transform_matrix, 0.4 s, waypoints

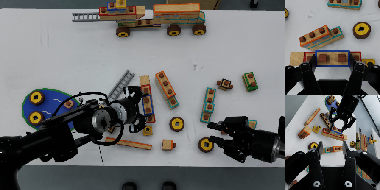R 269 -172 218, 32 81 -49, 69 16 70, 46. L 375 6 101, 33 -54 -77, -94 -14 -31, 64. Camera 166 21 1005, 26 0 -97, -1 -100 0
right matrix: -0.649 0.692 0.317 0.269 0.565 0.159 0.809 -0.172 0.510 0.704 -0.494 0.218; gripper: 0.046
left matrix: -0.064 -0.940 0.334 0.375 -0.829 -0.136 -0.543 0.006 0.556 -0.311 -0.771 0.101; gripper: 0.064

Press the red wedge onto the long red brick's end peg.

right matrix: -0.648 0.692 0.317 0.269 0.566 0.159 0.809 -0.172 0.509 0.704 -0.495 0.218
left matrix: 0.224 -0.927 0.302 0.389 -0.812 -0.349 -0.467 -0.006 0.538 -0.141 -0.831 0.089; gripper: 0.024
